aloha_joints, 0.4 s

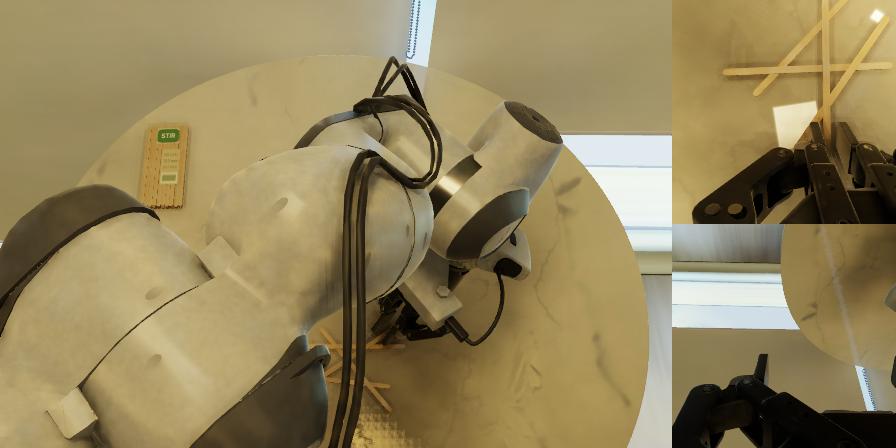R joints -5 -63 -7 -162 -2 126 -10, 342 -362 376, 45 1 -89, -1 100 1, 88. L joints -53 41 9 -96 -2 110 10, 398 -63 18, -27 39 -88, 82 58 0, 17. Camera -3 -2 958, 51 0 -86, 0 -100 0
[-0.923, 0.717, 0.163, -1.684, -0.043, 1.912, 0.175, 0.19, -0.080, -1.107, -0.115, -2.820, -0.038, 2.191, -0.172, 1.00]

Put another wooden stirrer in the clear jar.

[-0.924, 0.707, 0.164, -1.685, -0.041, 1.902, 0.175, 0.00, -0.080, -1.107, -0.115, -2.820, -0.038, 2.191, -0.172, 1.00]
